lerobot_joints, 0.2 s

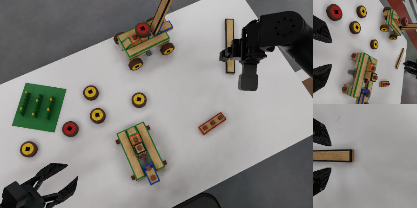R joints -60 -55 63 -62 54 -48 52, 531 -447 62, 23 -12 -96, 48 88 1, 45. L joints -39 78 -70 -109 48 2 -30, 402 179 112, 28 -77 -57, -94 -34 0, 44. Camera 221 -8 1004, 28 -13 -95, -43 -90 0
{"right_j1.pos": -60.0, "right_j2.pos": -54.7, "right_j3.pos": 63.0, "right_j4.pos": -62.0, "right_j5.pos": 54.0, "right_j6.pos": -47.9, "right_j7.pos": 52.4, "right_grip.pos": 47, "left_j1.pos": -39.4, "left_j2.pos": 78.0, "left_j3.pos": -70.0, "left_j4.pos": -109.3, "left_j5.pos": 47.6, "left_j6.pos": 1.8, "left_j7.pos": -30.2, "left_grip.pos": 47}

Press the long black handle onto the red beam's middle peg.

{"right_j1.pos": -59.8, "right_j2.pos": -55.0, "right_j3.pos": 63.0, "right_j4.pos": -62.8, "right_j5.pos": 54.0, "right_j6.pos": -47.4, "right_j7.pos": 52.6, "right_grip.pos": 48, "left_j1.pos": -39.4, "left_j2.pos": 78.0, "left_j3.pos": -70.0, "left_j4.pos": -109.3, "left_j5.pos": 47.6, "left_j6.pos": 1.8, "left_j7.pos": -30.2, "left_grip.pos": 48}
